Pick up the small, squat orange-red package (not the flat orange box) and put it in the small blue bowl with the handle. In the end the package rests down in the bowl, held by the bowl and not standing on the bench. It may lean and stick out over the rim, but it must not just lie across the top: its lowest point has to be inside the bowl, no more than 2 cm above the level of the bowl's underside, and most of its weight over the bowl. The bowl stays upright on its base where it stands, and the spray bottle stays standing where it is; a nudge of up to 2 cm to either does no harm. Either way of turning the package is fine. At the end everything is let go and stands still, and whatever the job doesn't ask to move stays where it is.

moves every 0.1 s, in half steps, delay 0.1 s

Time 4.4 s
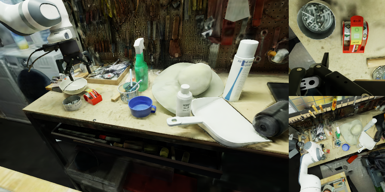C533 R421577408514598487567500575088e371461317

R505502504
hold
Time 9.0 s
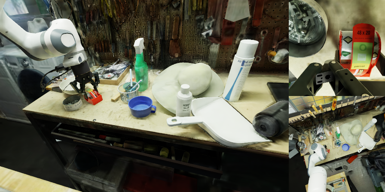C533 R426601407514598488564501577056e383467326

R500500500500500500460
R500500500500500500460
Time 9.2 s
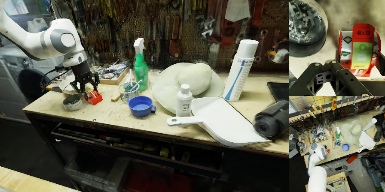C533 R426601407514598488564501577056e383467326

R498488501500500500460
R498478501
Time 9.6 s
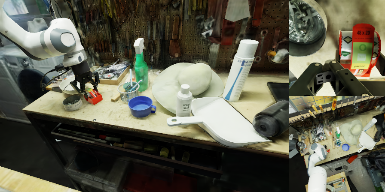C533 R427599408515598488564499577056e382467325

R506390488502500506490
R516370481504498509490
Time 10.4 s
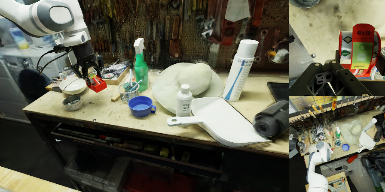C533 R442578397509599494564499577056e374461314

R545500464506498513490
R550498470508496512490
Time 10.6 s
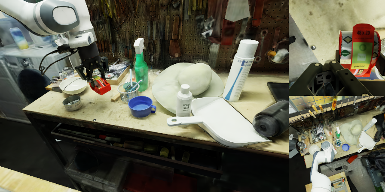C533 R447578392506600495565500576056e375461313

R556496476509496513490
R571496473513496515490
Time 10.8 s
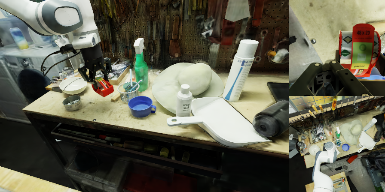C533 R450578389504600496564500577056e376461312

R561496482511498512490
R569502487510498515490
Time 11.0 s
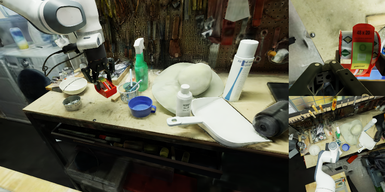C533 R455577386502600498564500577056e377461311

R575506492511498516490
R586508494511498519490
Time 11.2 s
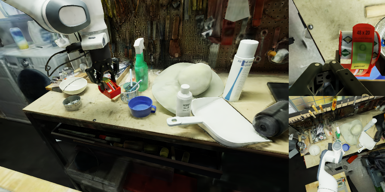C533 R459577384501600501564499577056e379461311

R569510498509498516490
R574510502510496518490
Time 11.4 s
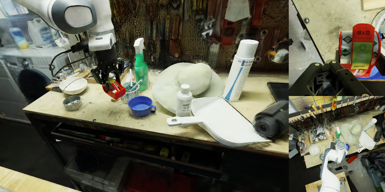C533 R466577382499600503565499576056e382462311

R576510508511496519490
R581508508511496519490
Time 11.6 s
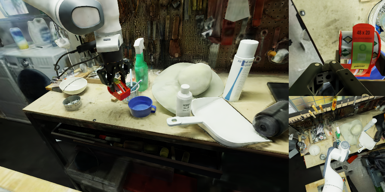C533 R470577381496600504564499577056e386464312

R573508508510498518490
R566510511510498518490
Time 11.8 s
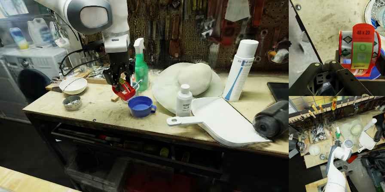C533 R475577380494600506564499577056e389465313

R555510513509498516490
R548508513509496516490
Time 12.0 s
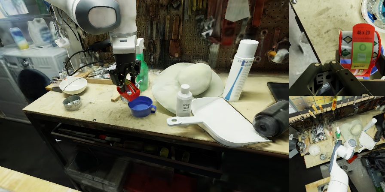C533 R479578379492599507565500576056e393467313

R542506512509496513490
R536506514508496512490
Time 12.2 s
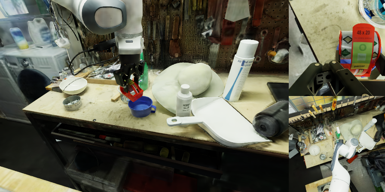C533 R482578379490599508564500577056e395468314

R532506512508498512490
R522506514507498510490
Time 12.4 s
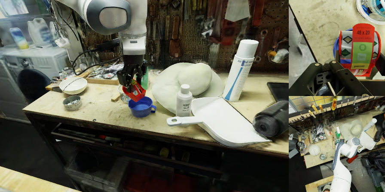C533 R484578379489599509564500577056e397469314

R521504512507498510490
R522504511507498510490
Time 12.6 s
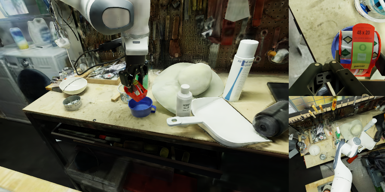C533 R485578379489599510564500577056e398470314

R524504510507498510490
R521504510507498510490
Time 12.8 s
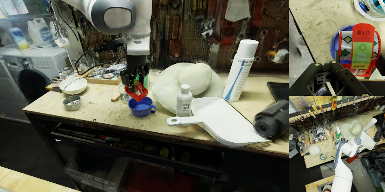C533 R486578379488599510564500577056e399471315

R517506510505498511490
R512506511505498511490
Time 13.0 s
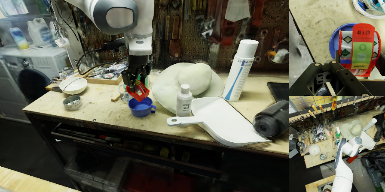C533 R487578379488599510564500577056e399471315

R508504512506498508490
R508504512506498508490
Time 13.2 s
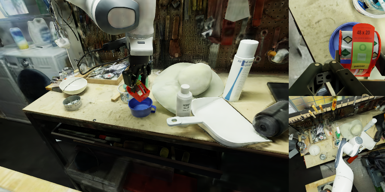C533 R488578379487599510564501577056e400472315

R505504511506498508490
R507504510505498507490
